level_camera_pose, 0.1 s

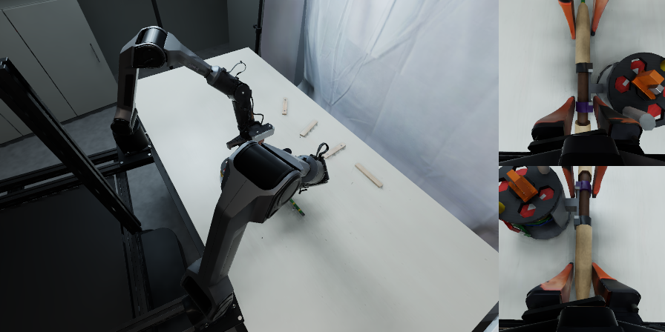R 100 657 427, -27 88 39, 84 2 54, 26. L 22 649 545, 22 91 -35, -85 -1 -53, 28. Camera 688, 1 79 61, 100 -1 0
R525664357473588539584502554026 L506662386522591465415499447028

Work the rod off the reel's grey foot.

R527664355474588539585501553000 L503662391521592466415499447000
